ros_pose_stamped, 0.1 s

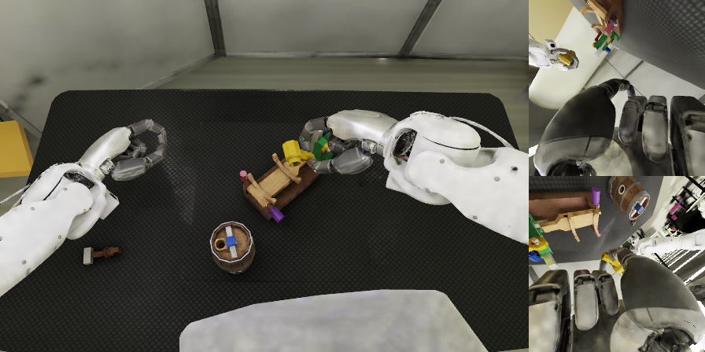R 483 -22 215, -10 62 -78, -99 -15 1, 13, tips -37 -86 195, -35 -104 195, -18 -77 99, 1 -78 93, 19 -85 82. L 546 252 149, 29 -82 -50, 95 32 2, 0, tips -38 94 187, -39 99 189, -21 74 101, -1 77 95, 18 83 84. Camera 176 52 786, 42 0 -91, 1 -100 0
right_pose: {position: {x: 0.4832, y: -0.0222, z: 0.2152}, orientation: {x: -0.713, y: 0.618, z: 0.255, w: 0.211}}
right_gripper: {position: 0.0134}
right_thumb: {thumb_x: -0.0368, thumb_y: -0.0862, thumb_z: 0.1948}
right_index: {index_x: -0.0345, index_y: -0.1042, index_z: 0.1947}
right_middle: {middle_x: -0.0185, middle_y: -0.0769, middle_z: 0.0992}
right_ring: {ring_x: 0.0013, ring_y: -0.0783, ring_z: 0.0932}
right_little: {little_x: 0.0191, little_y: -0.0848, little_z: 0.0820}
left_pose: {position: {x: 0.5458, y: 0.2522, z: 0.1488}, orientation: {x: 0.509, y: 0.700, z: -0.285, w: 0.413}}
left_gripper: {position: 0.0000}
left_thumb: {thumb_x: -0.0381, thumb_y: 0.0938, thumb_z: 0.1875}
left_index: {index_x: -0.0391, index_y: 0.0988, index_z: 0.1885}
left_middle: {middle_x: -0.0210, middle_y: 0.0742, middle_z: 0.1014}
left_ring: {ring_x: -0.0010, ring_y: 0.0768, ring_z: 0.0947}
left_little: {little_x: 0.0176, little_y: 0.0829, little_z: 0.0837}

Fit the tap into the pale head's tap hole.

right_pose: {position: {x: 0.4727, y: -0.0082, z: 0.2202}, orientation: {x: -0.663, y: 0.658, z: 0.296, w: 0.198}}
right_gripper: {position: 0.0000}
right_thumb: {thumb_x: -0.0369, thumb_y: -0.0860, thumb_z: 0.1950}
right_index: {index_x: -0.0346, index_y: -0.1044, index_z: 0.1948}
left_pose: {position: {x: 0.5459, y: 0.2523, z: 0.1487}, orientation: {x: 0.509, y: 0.699, z: -0.285, w: 0.413}}
left_thumb: {thumb_x: -0.0381, thumb_y: 0.0937, thumb_z: 0.1876}
left_index: {index_x: -0.0391, index_y: 0.0987, index_z: 0.1885}
left_little: {little_x: 0.0175, little_y: 0.0831, little_z: 0.0835}
